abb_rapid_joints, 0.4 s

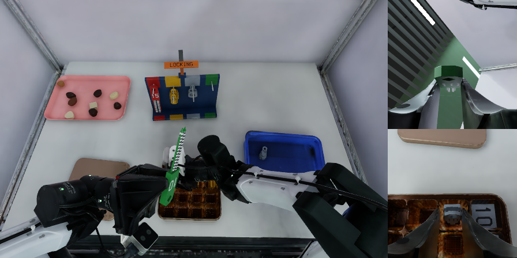R joints 43 102 43 28 -40 -21, 234 52 78, 3 92 -39, 100 -3 1, 23. L joints -45 67 23 79 53 104, 129 21 379, -21 -91 35, 61 -41 -68, 26. Camera 27 -23 737, 49 1 -87, 1 -100 0
T_ROB_R: MoveAbsJ [43.4,101.7,42.6,28.5,-40.1,-21.0], vmax, fine, tool0;
T_ROB_R: g_MoveTo 22.6;
T_ROB_L: MoveAbsJ [-45.0,67.1,22.8,79.2,53.2,103.8], vmax, fine, tool0;
T_ROB_L: g_MoveTo 25.6;

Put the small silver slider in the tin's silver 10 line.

T_ROB_R: MoveAbsJ [43.2,103.7,41.9,31.4,-39.9,-19.3], vmax, fine, tool0;
T_ROB_R: g_MoveTo 11.2;
T_ROB_L: g_MoveTo 0.0;
